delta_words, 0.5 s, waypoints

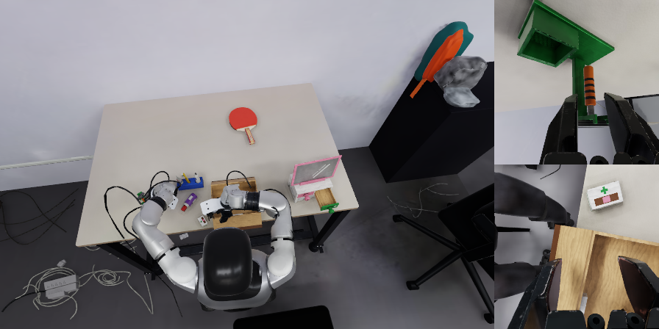R -118 977 383, -33 94 -10, -32 -1 95, 51. L -413 977 456, -63 76 16, -26 -1 -97, 23. Camera 1051, -1 84 54, 100 1 0

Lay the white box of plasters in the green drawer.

R left 64 down 19 away 1 tipaway 7 ccw 15 tipright 4 open 1 L right 0 open 1
